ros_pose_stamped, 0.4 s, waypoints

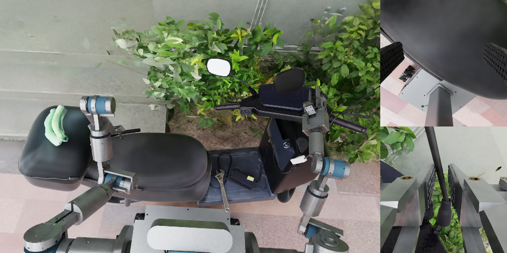R 656 -499 1159, 97 -21 -11, -5 -63 77, 16. L 460 369 915, 1 0 -100, 66 -75 0, 92. Camera 18 3 1984, 47 1 -89, 5 -100 2
right_pose: {position: {x: 0.6564, y: -0.4991, z: 1.1590}, orientation: {x: 0.702, y: 0.248, z: 0.569, w: 0.349}}
right_gripper: {position: 0.0156}
left_pose: {position: {x: 0.4596, y: 0.3689, z: 0.9146}, orientation: {x: 0.936, y: 0.353, z: 0.004, w: 0.001}}
left_gripper: {position: 0.0924}

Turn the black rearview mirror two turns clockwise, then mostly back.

right_pose: {position: {x: 0.6430, y: -0.5116, z: 1.1687}, orientation: {x: 0.715, y: 0.174, z: 0.615, w: 0.284}}
right_gripper: {position: 0.0142}
left_pose: {position: {x: 0.4594, y: 0.3689, z: 0.9146}, orientation: {x: 0.936, y: 0.353, z: 0.004, w: 0.001}}
